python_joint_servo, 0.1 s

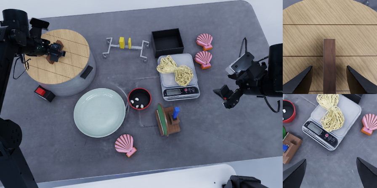R joints -11 76 75 -64 -24 -41, 308 -288 210, 45 34 -82, 60 -80 0, 70. L joints -1 126 124 -59 13 22, 540 270 140, 44 -21 -87, -43 -91 0, 45. Camera 60 -22 763, 40 -2 -92, -10 -100 -2
right.servo_j([-0.184, 1.329, 1.314, -1.114, -0.424, -0.714])
right.gripper.move(0.070)
left.servo_j([-0.016, 2.196, 2.162, -1.031, 0.227, 0.387])
left.gripper.move(0.045)

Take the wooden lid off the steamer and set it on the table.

right.gripper.move(0.072)
left.servo_j([-0.016, 2.196, 2.161, -1.030, 0.227, 0.384])
left.gripper.move(0.040)
